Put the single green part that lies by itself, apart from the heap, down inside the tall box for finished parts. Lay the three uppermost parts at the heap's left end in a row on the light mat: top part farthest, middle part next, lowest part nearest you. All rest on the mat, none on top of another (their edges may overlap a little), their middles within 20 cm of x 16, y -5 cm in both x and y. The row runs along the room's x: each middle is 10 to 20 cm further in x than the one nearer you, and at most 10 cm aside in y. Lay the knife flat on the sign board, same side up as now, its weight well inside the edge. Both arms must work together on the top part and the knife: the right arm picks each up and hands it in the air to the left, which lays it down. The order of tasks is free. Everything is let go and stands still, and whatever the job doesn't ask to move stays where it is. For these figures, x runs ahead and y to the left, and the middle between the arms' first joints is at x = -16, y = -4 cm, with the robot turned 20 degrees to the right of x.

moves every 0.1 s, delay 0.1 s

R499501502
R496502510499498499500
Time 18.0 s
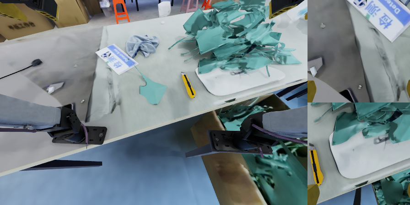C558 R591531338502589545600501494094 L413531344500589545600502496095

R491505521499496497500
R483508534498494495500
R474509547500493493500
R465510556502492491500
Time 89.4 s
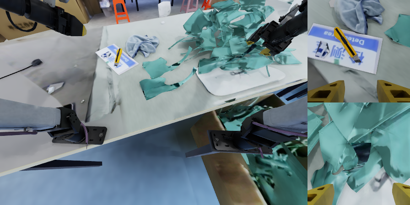C558 R613568366512580559578529445062 L429546361540568561584500445033

R503498507
R502498505
R500499502
hold
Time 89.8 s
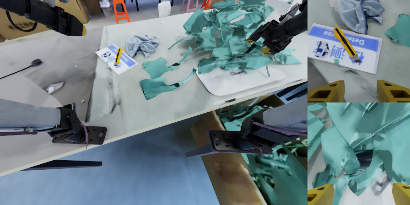C558 R614567368512579561578530446062 L429546361540568561584500445033

hold
hold
hold
R502509507
R504518515499501500500
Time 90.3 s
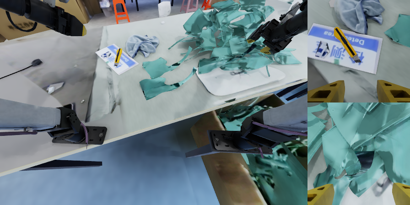C558 R614568368512578561578530446062 L429546361540568561584500445033

R505525520
R506526522
R504517519
R502510517
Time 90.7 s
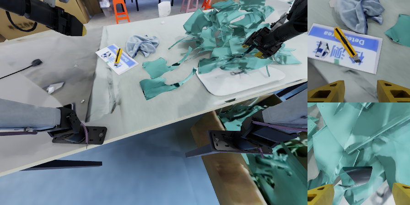C558 R616578373511580558578530445062 L429546361540568561584500445033

R500502512
R500498508
R500497505501501499460
R499498503500501500460
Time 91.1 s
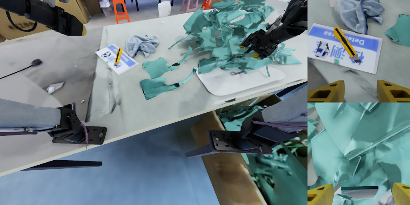C558 R616578376511579560578530446043 L429546361540568561584500445033

R499499502500501500460
R499502500499501500477
R500502499499501500478
R500502499499501500478
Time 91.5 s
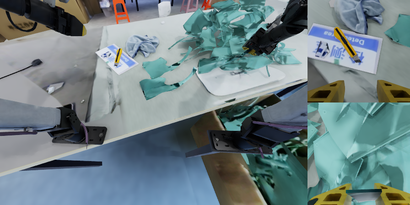C558 R616578377512579561578530445023 L429546361540568561584500445033

hold
R498488495
R495475491
R493459476500499500490
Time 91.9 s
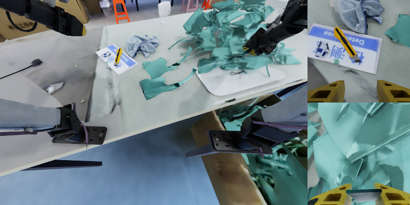C558 R616577376512580559578530444023 L429546361540568561584500445033

R491446461501498501490
R490436448502497501490
R491438442502497502490
R488450442500496503490
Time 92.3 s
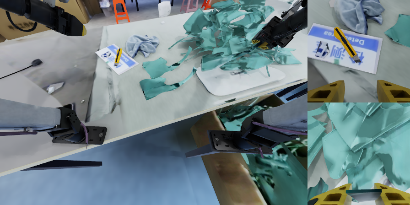C558 R615560365514578561577530444023 L429546361540568561584500445033

R483461443499494504490
R476473448498493504490
R472479453498493505490
R468486457500491505490
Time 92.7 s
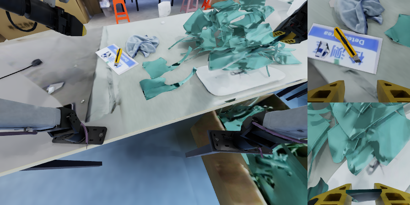C558 R612549350512578561578531446023 L429546361540568561584500445033

R465493459500490507490
R463502460500490507490
R460509462499489508490
R458513464500489508490
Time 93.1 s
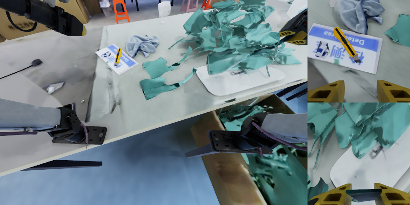C558 R602547338505578563581534452023 L429546361540568561584500445033

R457513467500490508490
R457513468501490508490
R457513470501490507490
R456515471501490508490
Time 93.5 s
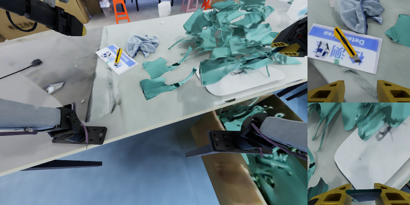C558 R594549330498577564582538457023 L429546361540568561584500445033

R456517472501490508490
R457521474501490509490
R458523476500491509490
R460528481500493509490
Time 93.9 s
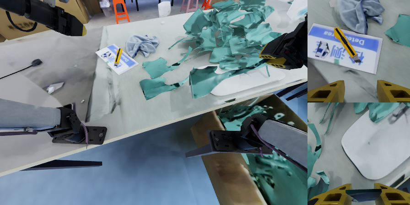C558 R582554323490576564584541465023 L429546361540568561584500445033

R462530485500495507490
R469533492500499505490
R475533498501502503490
R482532505502505502490
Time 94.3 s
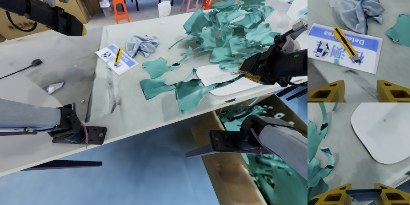C558 R569564318480576562586544474023 L429546361540568561584500445033

R486534510502507502490
R495520510503508502490
R496517512505507502490
R495514512506506501490
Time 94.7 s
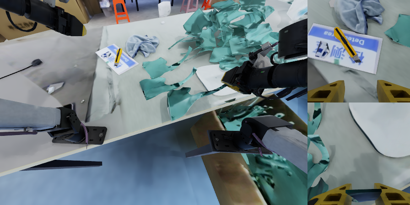C558 R565574319481577561584544470023 L429546361540568561584500445033

R492519510505503501490
R495513507503503501490
R497509508504504501490
R496508508504503501490
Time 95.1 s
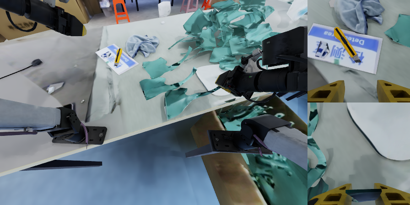C558 R562579321482576562584545470023 L429546361540568561584500445033

R495512506503502501490
R497512504
R498510504
R497509504
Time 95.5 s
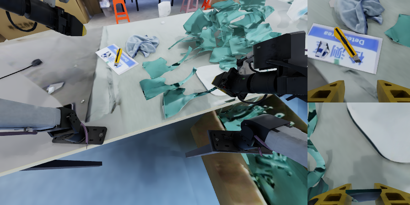C558 R561582322482576563584545469023 L429546361540568561584500445033

R497509504
R497509503
R499506502
R500503502
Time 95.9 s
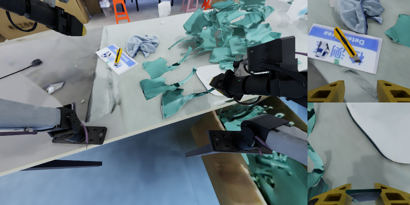C558 R560584323482575563584545469023 L429546361540568561584500445033

R500502501
R500503501
R500503500
R500503500
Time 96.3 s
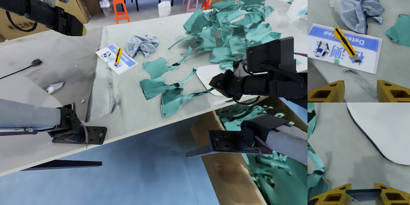C558 R559585323483575564583546469023 L429546361540568561584500445033

hold
hold
hold
hold
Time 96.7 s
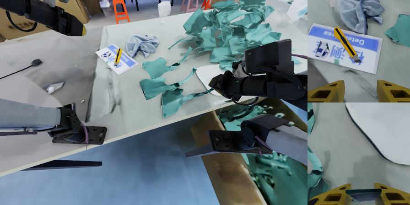C558 R560585323483575564583546469023 L429546361540568561584500445033

hold
R500500499500500500535
R500500499500500500535
R500501499499500500527
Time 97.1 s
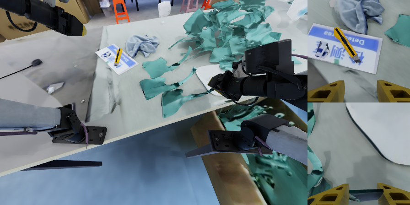C558 R559585323482575564583546469056 L429546361540568561584500445033

R501501499
hold
hold
R506483487
R510466475
